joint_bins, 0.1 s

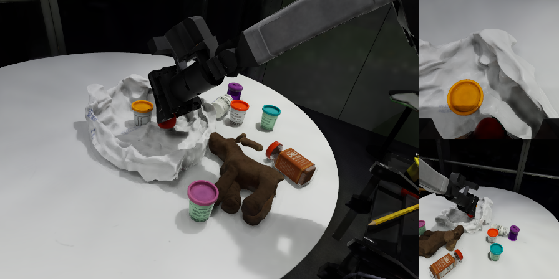R joints 13 135 95 -2 15 14, 575 98 42, 75 -9 -65, -13 -99 0, 40. Camera 201 482 360, 45 -69 -56, -78 -61 14

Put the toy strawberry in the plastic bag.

128 130 129 128 128 128 0
